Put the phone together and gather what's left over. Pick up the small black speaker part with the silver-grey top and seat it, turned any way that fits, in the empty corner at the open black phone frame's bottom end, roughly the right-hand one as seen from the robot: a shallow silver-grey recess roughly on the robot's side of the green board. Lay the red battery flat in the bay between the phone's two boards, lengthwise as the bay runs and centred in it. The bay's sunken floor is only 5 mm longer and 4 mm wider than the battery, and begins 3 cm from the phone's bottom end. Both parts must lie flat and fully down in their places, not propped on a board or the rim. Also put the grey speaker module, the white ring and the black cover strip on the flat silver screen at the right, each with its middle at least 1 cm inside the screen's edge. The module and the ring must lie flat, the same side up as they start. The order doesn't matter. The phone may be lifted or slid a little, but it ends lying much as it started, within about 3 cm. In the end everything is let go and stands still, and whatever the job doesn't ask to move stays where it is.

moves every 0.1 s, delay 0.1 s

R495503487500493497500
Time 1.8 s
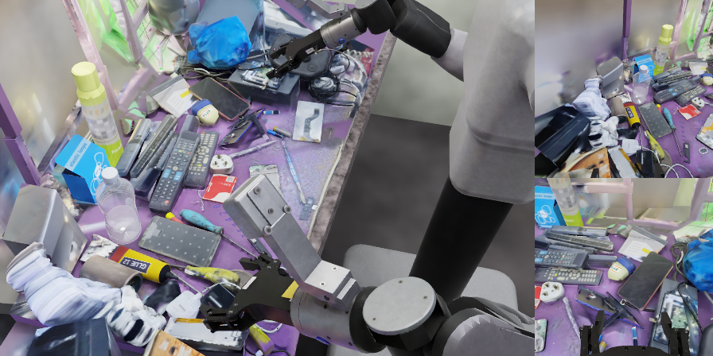C547 R497662493419558510512500599070e623656476 L483631329436559549561499579071e595633302

R489506475500486494500
R485506471501483493500
R485505472501482492500
R485505472502482492500
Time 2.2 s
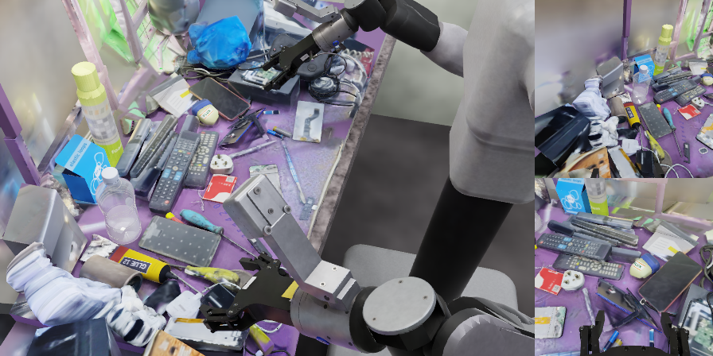C547 R494665482424565494493501600070e617654484 L483631329436559549561499579071e595633302

R484504474503483493500
R484505473503483493500
R485506475504483493500
R485506476505483494500
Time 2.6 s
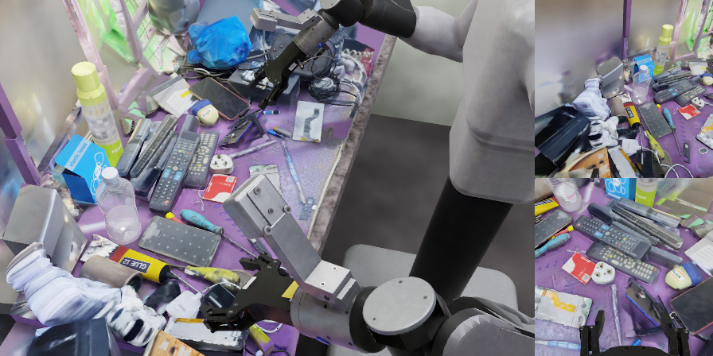C547 R488668469435573477468501595070e605647498 L483631329436559549561499579071e595633302

R485506473504483494500
R484507474504483494500
R483507475505483494500
R483508476506484494500
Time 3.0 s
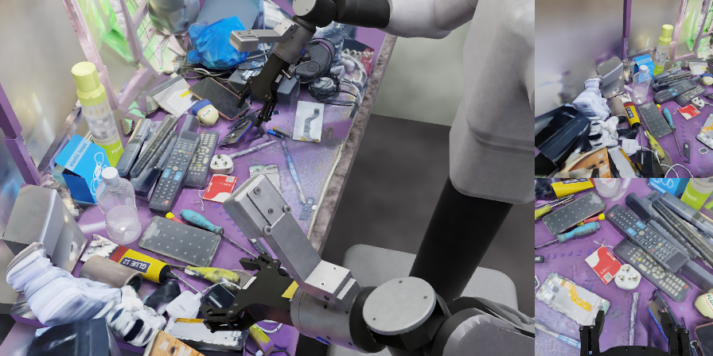C547 R484672457450580466446502584070e590638506 L483631329436559549561499579071e595633302

R483508475506484495500
R484509473506483496500
R484509473506483496500
R484510473506484496500
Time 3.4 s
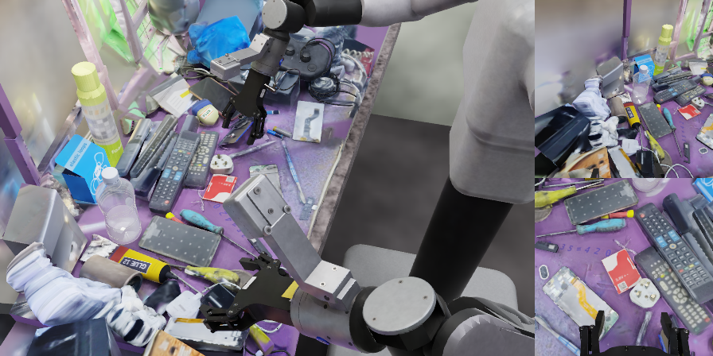C547 R478677446465586462427501569070e574628505 L483631329436559549561499579071e595633302

R484511473506484496500
R485512473507484496500
R485512473507485497500
R486511475506486498500
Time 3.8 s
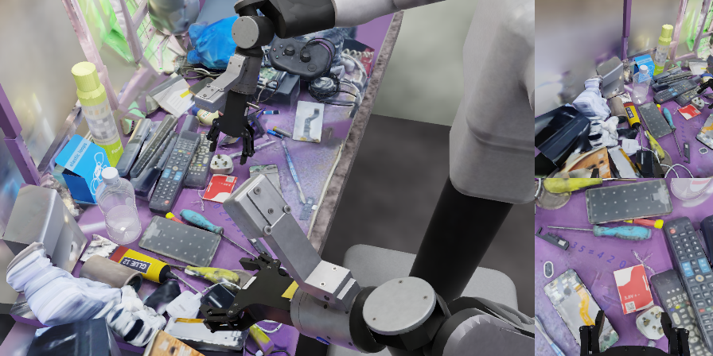C547 R473683436479591463413501550070e559620497 L483631329436559549561499579071e595633302

R489511479505488498500
R491509484504491498500
R495504490503495499500
R495503492502496500500
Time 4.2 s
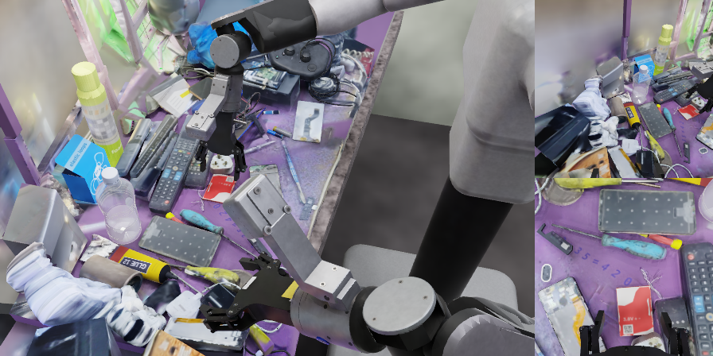C547 R470687428487593466407500536070e550615485 L483631329436559549561499579071e595633302

R496505492502495500500
R496505491502495499500e490489484
R496503492502496499500e491488485
R494502497503497500500
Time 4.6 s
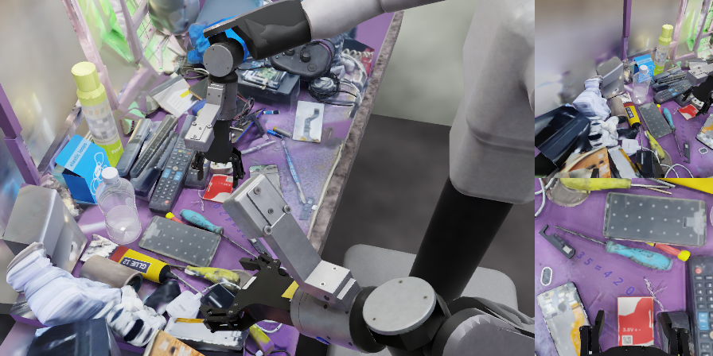C547 R469689424491594467405501530070e547613479 L483631329436559549561499579071e595633302

R496503495502497500500
R497503494502496500500
R498502494502497500500
R498501496
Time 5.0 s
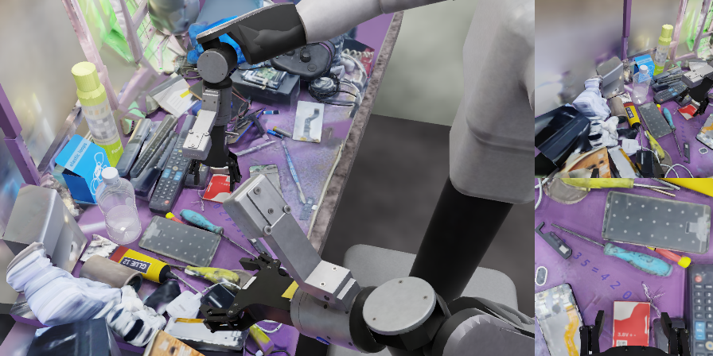C547 R467690423492595470403500525070e545611474 L483631329436559549561499579071e595633302

R499500499
hold
hold
hold
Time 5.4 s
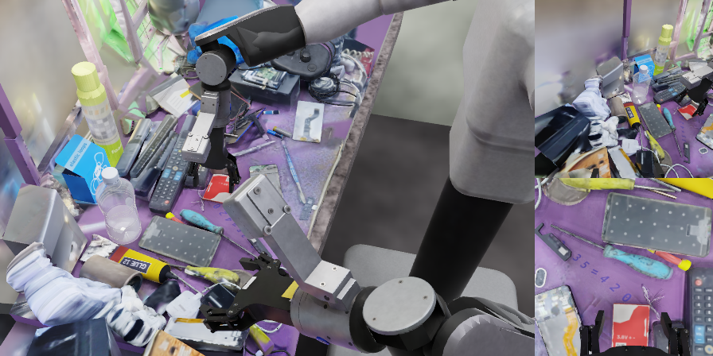C547 R467690422492595470403500525070e545610472 L483631329436559549561499579071e595633302

R500502500
R500506500501500499500
R501506500
R501507499
R501508500501501500500
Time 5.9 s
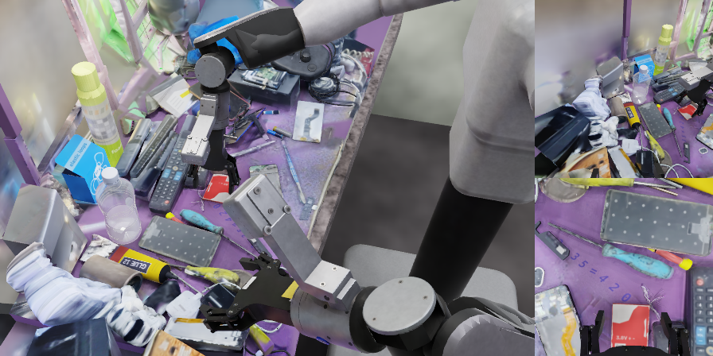C547 R467692422493595471403500525070e544610470 L483631329436559549561499579071e595633302

R501507500
R502507499501500499500
R501507498502500499500
R501507499
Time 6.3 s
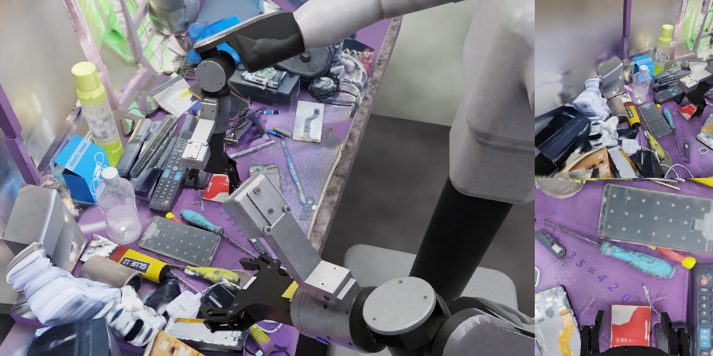C547 R467695423493596473403500526070e544611469 L483631329436559549561499579071e595633302

R501507498
R501508500
R501507500501500500500
R501507500
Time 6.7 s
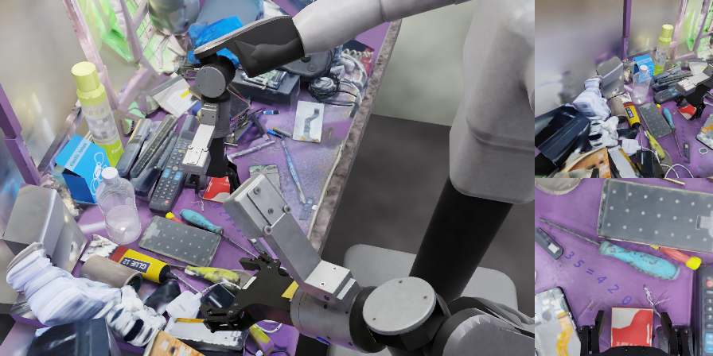C547 R467697423493596474403500526070e544612466 L483631329436559549561499579071e595633302

R501507499
R501507499
R500506499e499497494
R500505499e498497495
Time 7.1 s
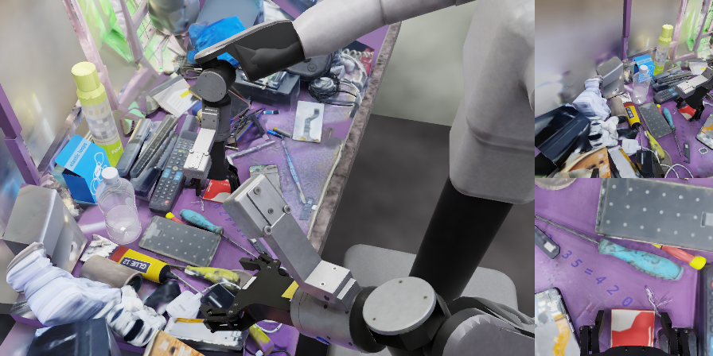C547 R467699422494596474403501526070e544612465 L483631329436559549561499579071e595633302

R498503503
R499503500
R500503499
R500504499
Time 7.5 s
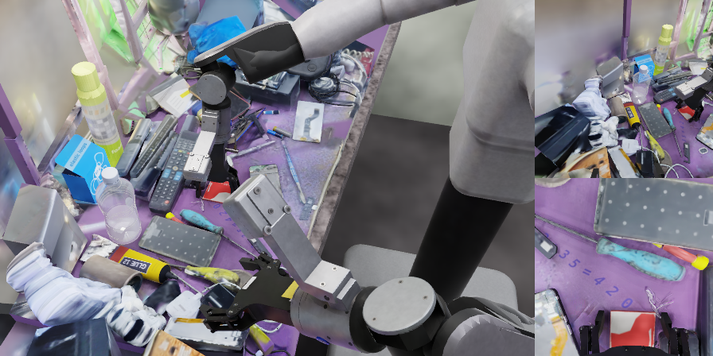C547 R467701423493597475403500526070e544611463 L483631329436559549561499579071e595633302

R500504499
R501504499
R500500500
hold
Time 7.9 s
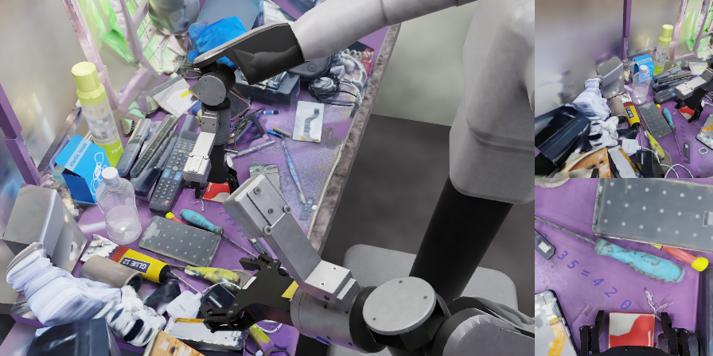C547 R467701423493596474403500526070e544611462 L483631329436559549561499579071e595633302

R500499500
hold
hold
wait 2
R500499500500500500487
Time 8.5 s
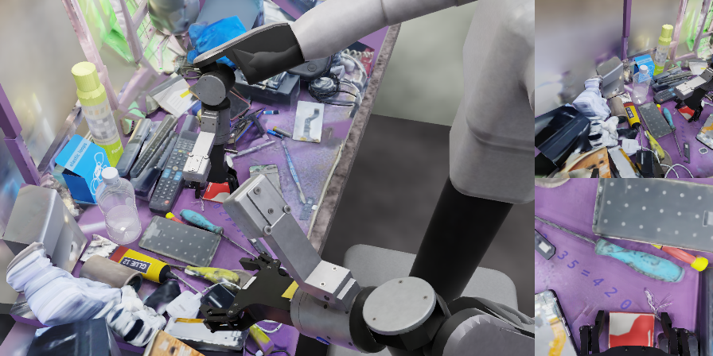C547 R467701423493596475403500526070e544611462 L483631329436559549561499579071e595633302

R500499500500500500487
R500499500500500500479
R500500501500500500486
R500500500500500500489
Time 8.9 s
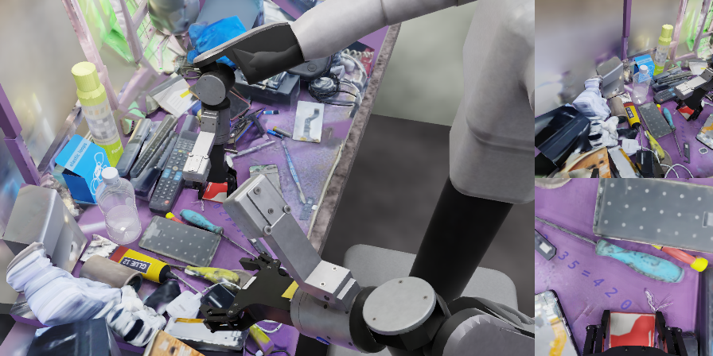C547 R467701422493596475403500526056e544611462 L483631329436559549561499579071e595633302

R500500500500500500489
R500500500500500500489
R502499497
R503499494
R505497493
R506496494
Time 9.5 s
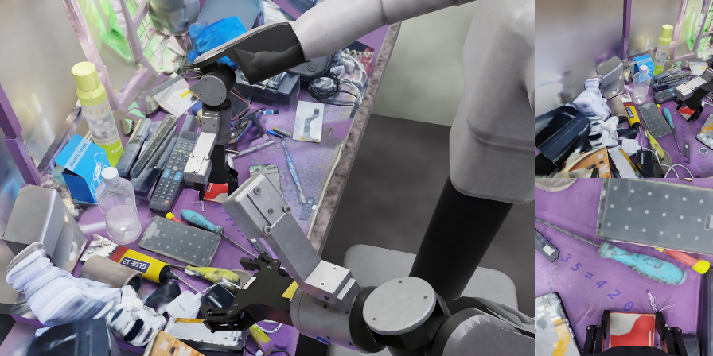C547 R468700421493597475403500526056e544611464 L483631329436559549561499579071e595633302

R515491494499498500490
R523486494499497500490
R530489497500491501490
R533494501500487501490
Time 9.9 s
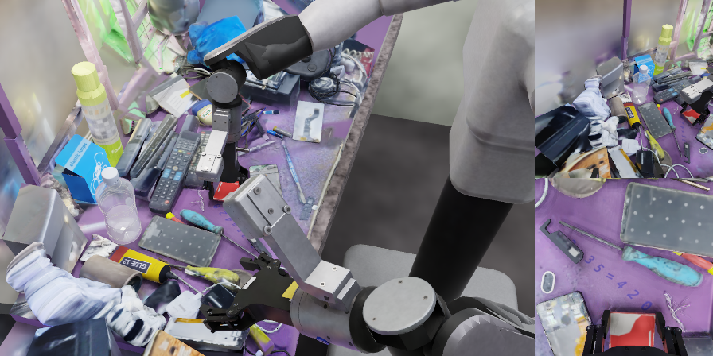C547 R475696419494597474402500522056e546612474 L483631329436559549561499579071e595633302

R521499502500491500490
R519500503500492500490
R521499502500491500490
R522499502500491500490
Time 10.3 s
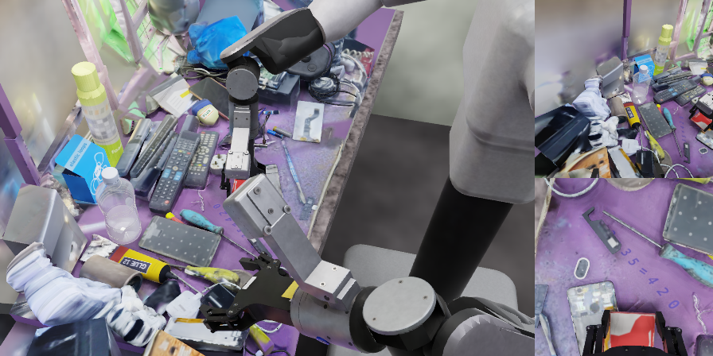C547 R484696420498596474400500508056e548612484 L483631329436559549561499579071e595633302

R512499502500495500490
R510500501500495500490
R510500501500495501490
R511501501500495500490e500493507
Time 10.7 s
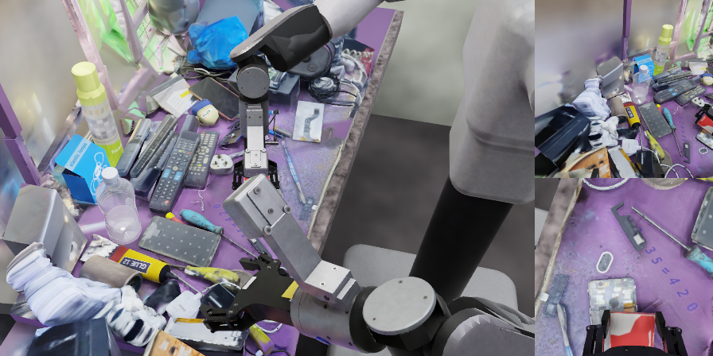C547 R490695420500596474400500500056e549611488 L483631329436559549561499579071e595633302

R509501501500496500490e499492505
R506500502501497501490
R506499501501497501490
R507500500500497500490
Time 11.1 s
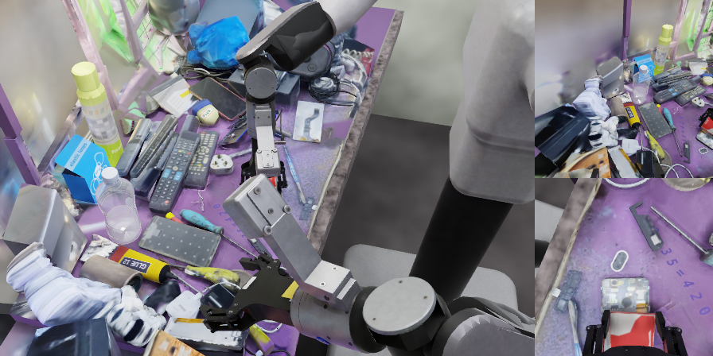C547 R494696421502597474400500494056e550610490 L483631329436559549561499579071e595633302

R506500500500497500490
R504500500
hold
hold
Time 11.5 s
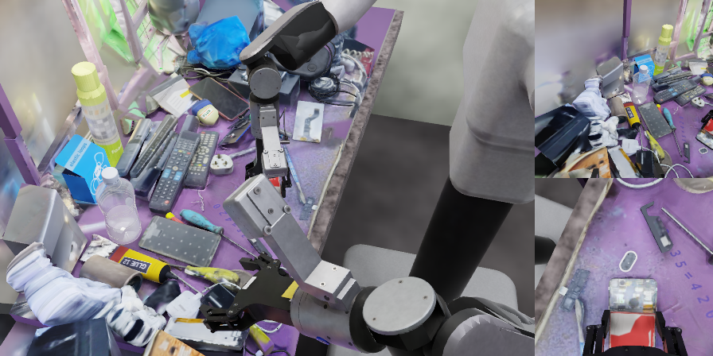C547 R496696421502597474400500491056e550609491 L483631329436559549561499579071e595633302

hold
R499502501500499500490
R499505501500498500490
R499507502500498500490
R501507499
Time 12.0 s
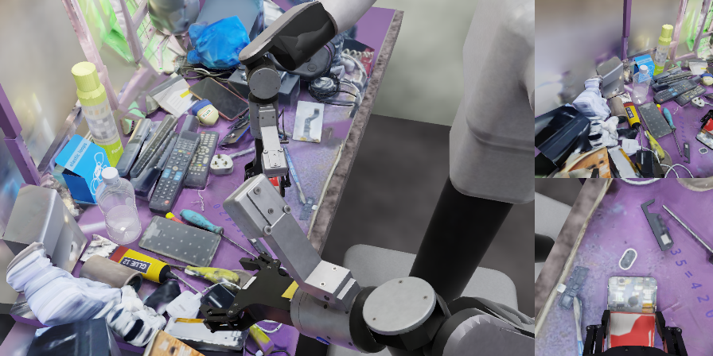C547 R496697421502597474401500490056e550609491 L483631329436559549561499579071e595633302

R501506499
R501506499
R500504499
R500502498
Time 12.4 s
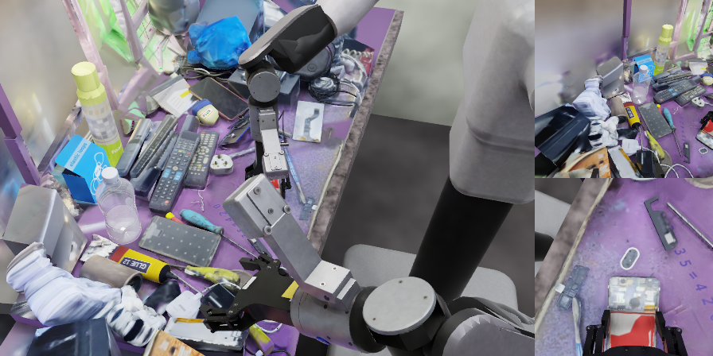C547 R496699422503597474401500489056e550610491 L483631329436559549561499579071e595633302

R500501498
R500500500
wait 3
R500499500
R500497500
R499497499
R499498498
hold
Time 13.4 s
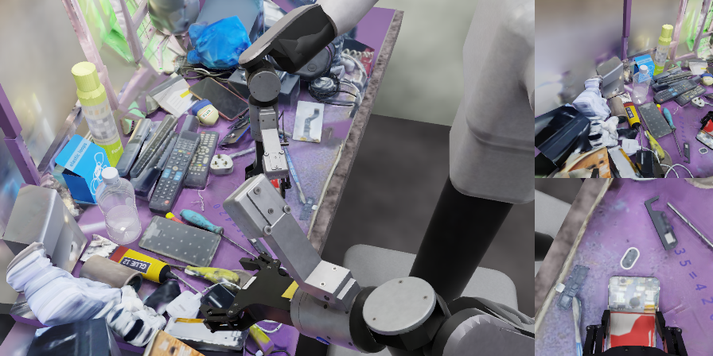C547 R496698421503597474401500489056e550610491 L483631329436559549561499579071e595633302

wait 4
R500502500
R500504500
R500504500
R500503500
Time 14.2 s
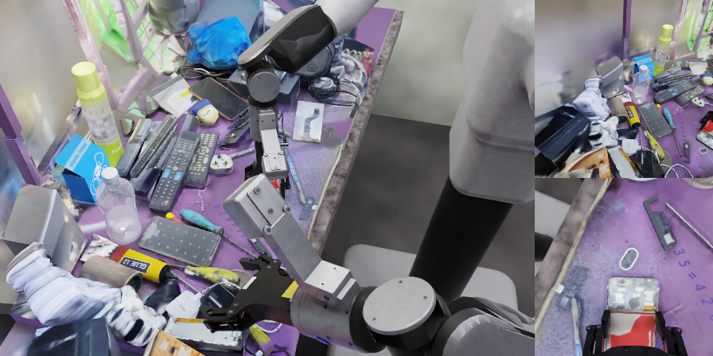C547 R496699421503597474401500489056e550610490 L483631329436559549561499579071e595633302

R501502500
hold
hold
hold
R500500500
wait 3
R500500500500500500514
R500500500500500500509
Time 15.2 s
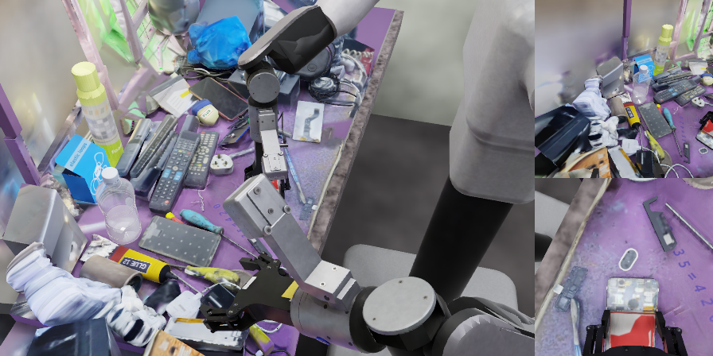C547 R496699421503597474401500489057e550610490 L483631329436559549561499579071e595633302

R500495500500500500506
R500491500
R501474491503507500460
R502460484506515501461
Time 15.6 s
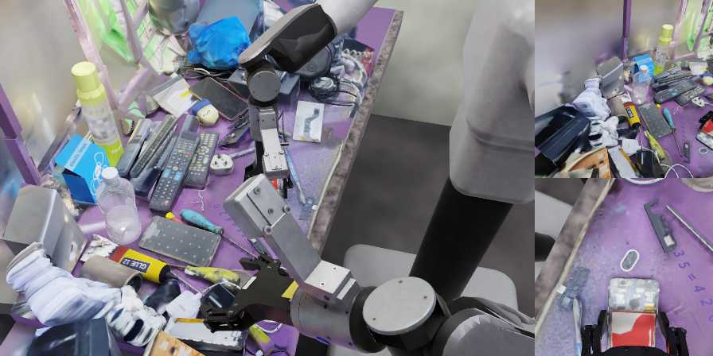C547 R496697421503597476400501491059e550609490 L483631329436559549561499579071e595633302

R501469483503509502472
R500487491500501501491
R499498500
hold
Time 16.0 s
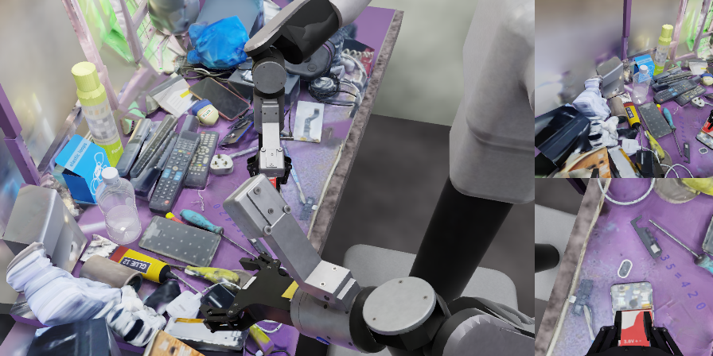C547 R497688417500598479400500502026e548606490 L483631329436559549561499579071e595633302

hold
hold
R502504491503508500500
R504509482506516500500
R507512474505516499500
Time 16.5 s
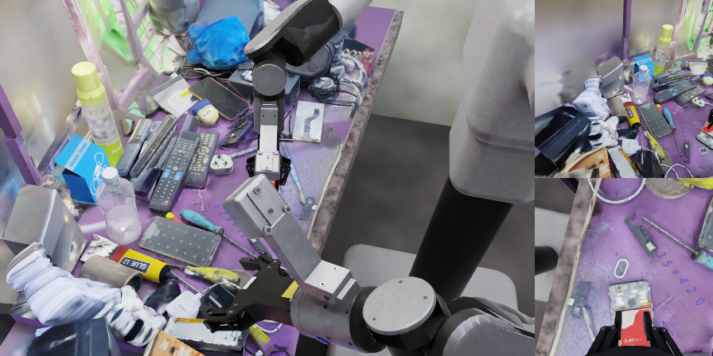C547 R496689416498599483401500511025e548607487 L483631329436559549561499579071e595633302

R507511477504513498500
R505509482504511498500
R503508486503509499500
R503507488502507499500
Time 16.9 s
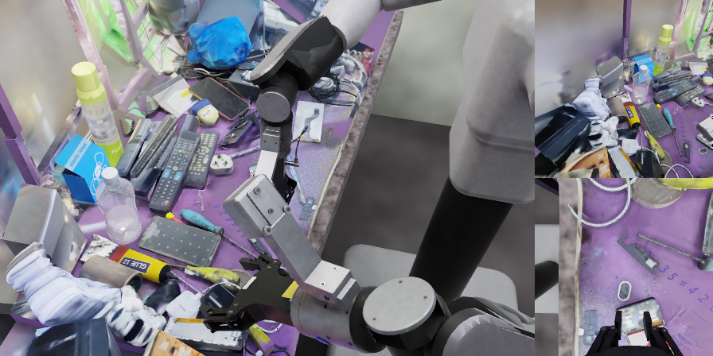C547 R498693408497600491404500529025e546612478 L483631329436559549561499579071e595633302

R502506492502506499500
R497503498504504501500
R497503498503504501500
R499503497502504500500
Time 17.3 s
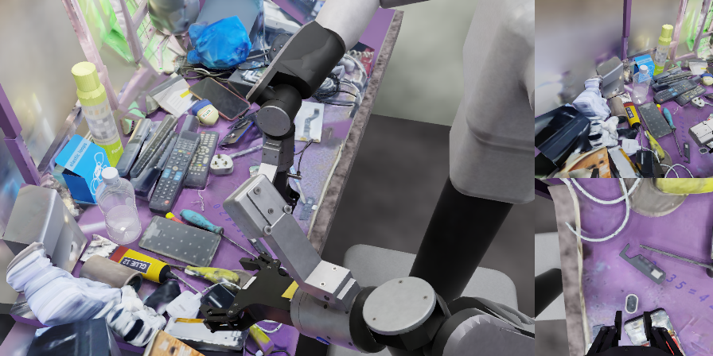C547 R500695404498600493407501537025e544608473 L483631329436559549561499579071e595633302

R499503497503505500500
R498502498502503501500
R497500500
hold
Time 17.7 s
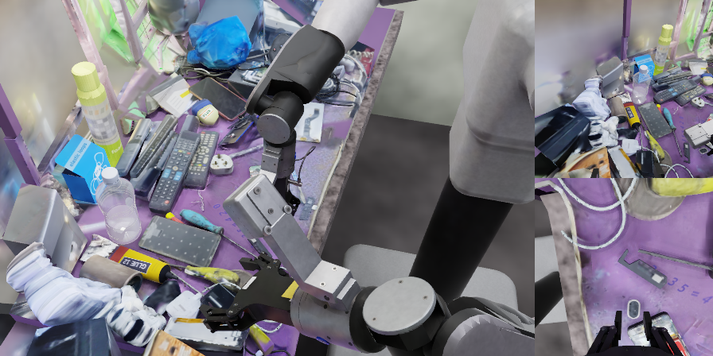C547 R500696403498600495409500541025e542605470 L483631329436559549561499579071e595633302

hold
hold
R499503501
R500506501
R500505502
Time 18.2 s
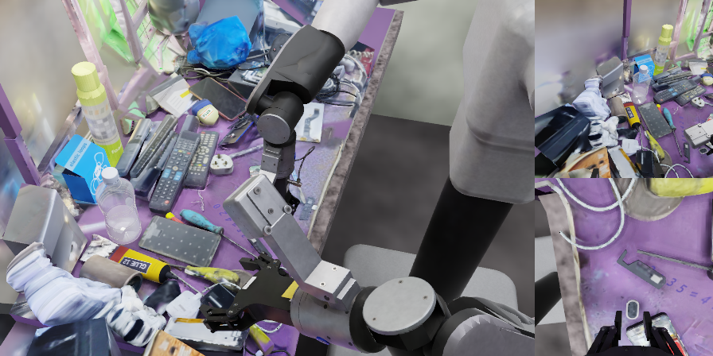C547 R499697403497600495409500541025e542604469 L483631329436559549561499579071e595633302

R500506501500499499500e497492496
R499507501e497490495
R497504503
R499504501
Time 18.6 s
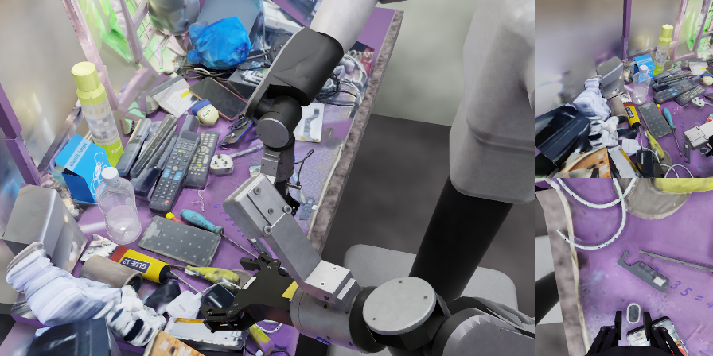C547 R500699403499600495409501541025e542603468 L483631329436559549561499579071e595633302

R499506500
R500506500
R501505500e498495496
R501505499e498493496
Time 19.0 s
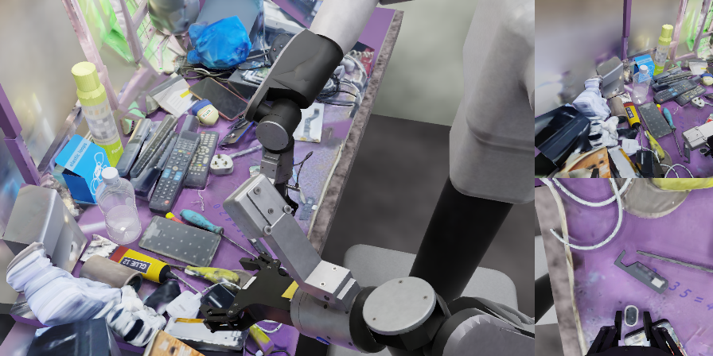C547 R500701403499600495409501541025e542603468 L483631329436559549561499579071e595633302

R497503502
R500500500
R500500500
hold
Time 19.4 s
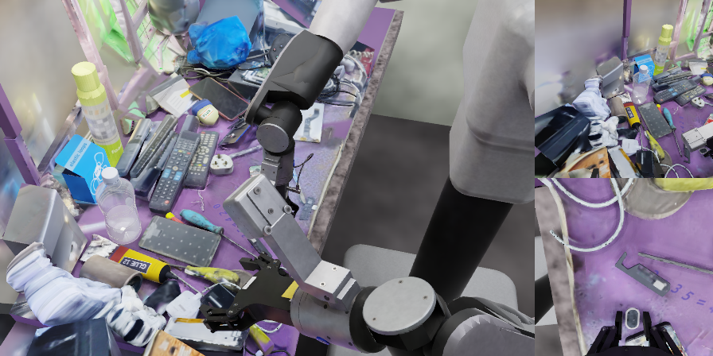C547 R499702403498600495409500541024e541602467 L483631329436559549561499579071e595633302

hold
hold
R500501499499500500493
R500502499499500500493
R500502500500500499485
